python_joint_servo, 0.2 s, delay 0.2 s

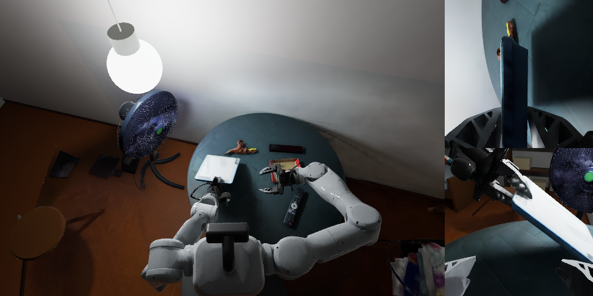R joints -3 -18 -27 -90 68 -22 59, 375 -175 203, 4 93 -38, 100 -4 0, 78. L joints 95 -69 -54 -133 87 28 -61, 398 32 179, 79 -23 -56, -55 10 -83, 18. Camera -102 -4 1391, 49 1 -87, -2 -100 -3
right.servo_j([-0.050, -0.313, -0.467, -1.574, 1.180, -0.391, 1.037])
right.gripper.move(0.078)
left.servo_j([1.657, -1.209, -0.944, -2.314, 1.522, 0.482, -1.068])
left.gripper.move(0.018)

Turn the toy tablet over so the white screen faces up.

right.gripper.move(0.079)
left.servo_j([1.658, -1.300, -0.846, -2.173, 1.610, 0.574, -0.992])
left.gripper.move(0.000)
